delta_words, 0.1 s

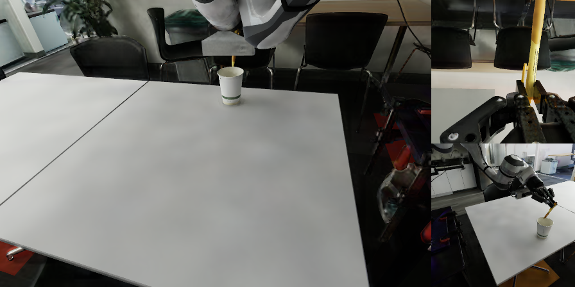R 51 192 821, 21 44 87, -97 1 23, 15. Camera 427, -4 61 79, 100 7 0

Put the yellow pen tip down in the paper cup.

R left 1 down 46 tipaway 1 close 15
